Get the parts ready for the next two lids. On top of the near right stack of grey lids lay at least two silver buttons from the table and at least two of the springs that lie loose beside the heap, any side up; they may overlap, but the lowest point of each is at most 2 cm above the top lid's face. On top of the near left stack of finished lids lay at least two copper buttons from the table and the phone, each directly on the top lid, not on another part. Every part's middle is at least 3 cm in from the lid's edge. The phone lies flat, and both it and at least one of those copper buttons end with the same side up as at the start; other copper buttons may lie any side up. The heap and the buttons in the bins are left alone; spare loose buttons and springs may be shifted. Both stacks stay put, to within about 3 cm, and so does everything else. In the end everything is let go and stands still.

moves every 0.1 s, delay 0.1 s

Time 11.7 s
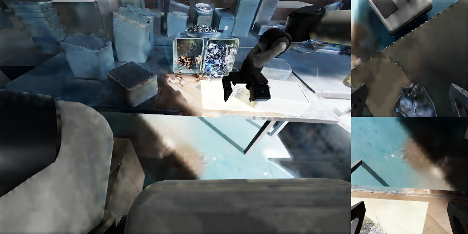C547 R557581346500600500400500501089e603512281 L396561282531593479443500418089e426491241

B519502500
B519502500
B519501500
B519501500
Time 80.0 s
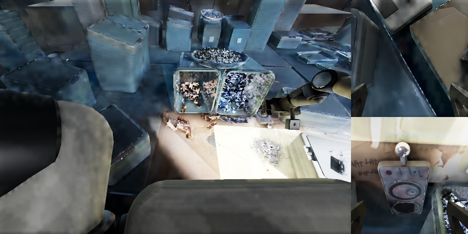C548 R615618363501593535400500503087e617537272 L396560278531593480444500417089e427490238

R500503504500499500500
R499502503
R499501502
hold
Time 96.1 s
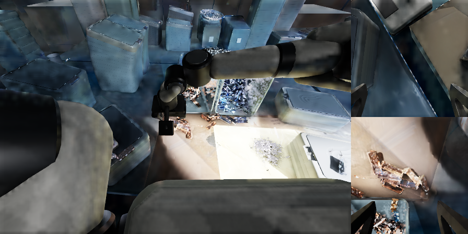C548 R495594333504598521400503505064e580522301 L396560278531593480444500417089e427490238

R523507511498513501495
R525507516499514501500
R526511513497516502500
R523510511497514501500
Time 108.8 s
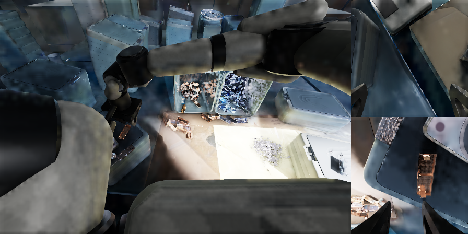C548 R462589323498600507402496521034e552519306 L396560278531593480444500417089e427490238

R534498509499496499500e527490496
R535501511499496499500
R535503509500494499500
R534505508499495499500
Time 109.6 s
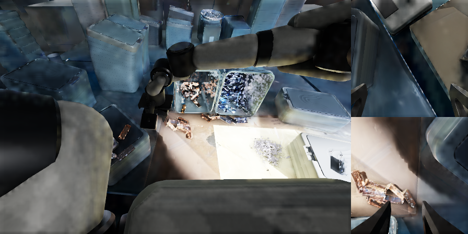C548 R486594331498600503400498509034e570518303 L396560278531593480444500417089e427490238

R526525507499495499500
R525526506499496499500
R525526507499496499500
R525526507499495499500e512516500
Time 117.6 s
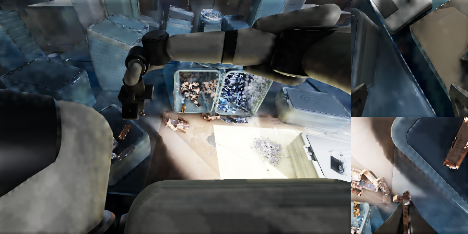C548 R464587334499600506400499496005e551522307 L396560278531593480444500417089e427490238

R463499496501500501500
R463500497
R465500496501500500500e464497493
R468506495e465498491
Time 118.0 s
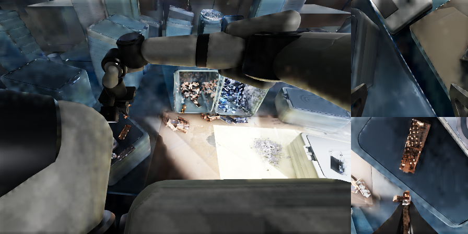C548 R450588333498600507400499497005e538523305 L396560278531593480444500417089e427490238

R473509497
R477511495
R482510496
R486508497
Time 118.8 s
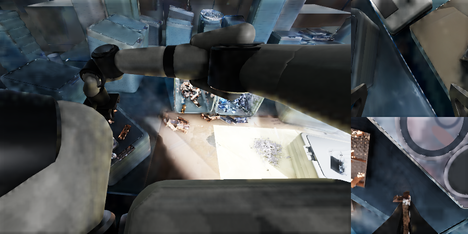C548 R439594332499600508400499497005e524526301 L396560278531593480444500417089e427490238

R497505499e495497497
R497503499
R496503499
R495504499
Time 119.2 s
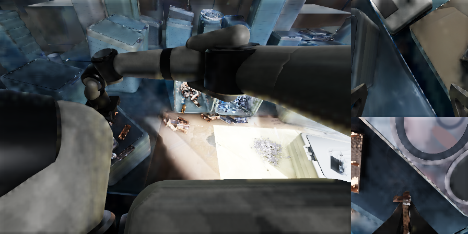C548 R438596331499600508400499497005e523526300 L396560278531593480444500417089e427490238

R497503499
R499502499501499501530
R499501499501499501530
R499499499500499500521
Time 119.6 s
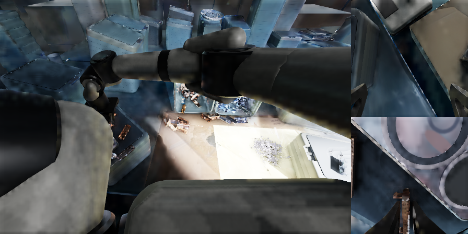C548 R436597330498600508400498495031e522527300 L396560278531593480444500417089e427490238

R501499502
R502499503
R500499501
hold
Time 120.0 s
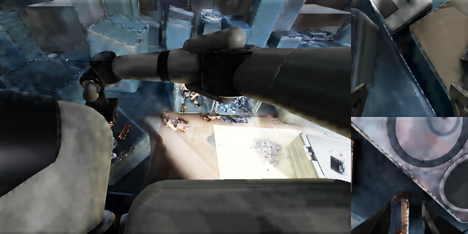C548 R437597331498600508400498496033e522527300 L396560278531593480444500417089e427490238

hold
hold
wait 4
R501488500
R501477500
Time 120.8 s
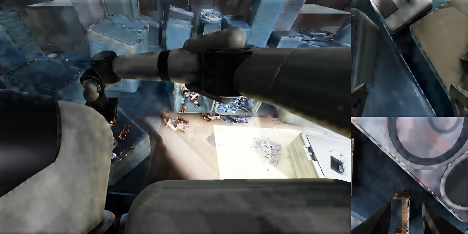C548 R437596331498600508400498496033e523526300 L396560278531593480444500417089e427490238

R509466499
R518464499
R528465502
R534468505
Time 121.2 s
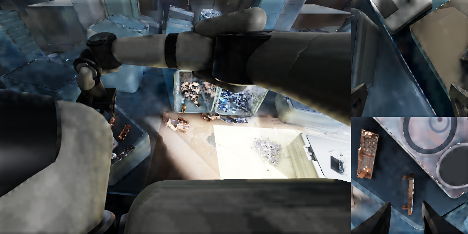C548 R442583330497600508400498494033e529520302 L396560278531593480444500417089e427490238

R532474504
R527477504e524475496
R515487501e511481495
R506494501
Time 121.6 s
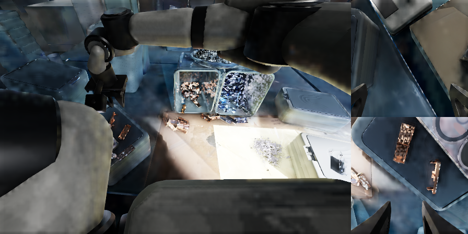C548 R451575332498600508400498496033e538514303 L396560278531593480444500417089e427490238

R500500497
R499501495
R499501495
R499501495
R499500497
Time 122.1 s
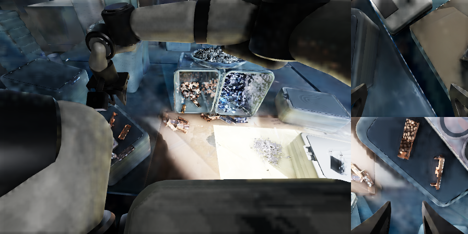C548 R452574332498600509400499496033e539512302 L396560278531593480444500417089e427490238

hold
hold
hold
hold
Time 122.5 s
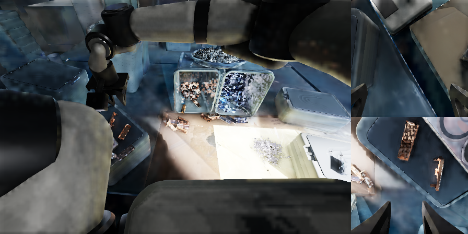C548 R452574332498600508400499496033e539512302 L396560278531593480444500417089e427490238

hold
hold
hold
hold
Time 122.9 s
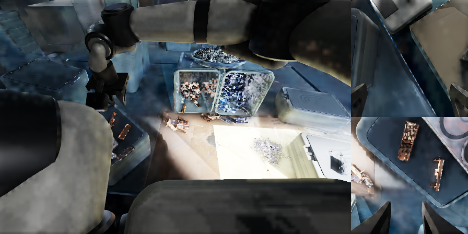C548 R452574332498600508400499496033e539512302 L396560278531593480444500417089e427490238

hold
hold
hold
hold
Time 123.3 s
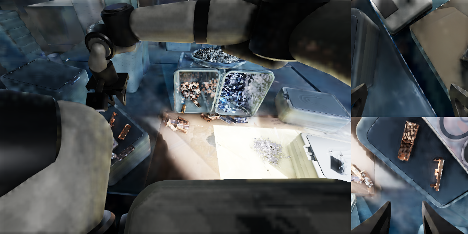C548 R452574332498600508400499496033e539512302 L396560278531593480444500417089e427490238

done
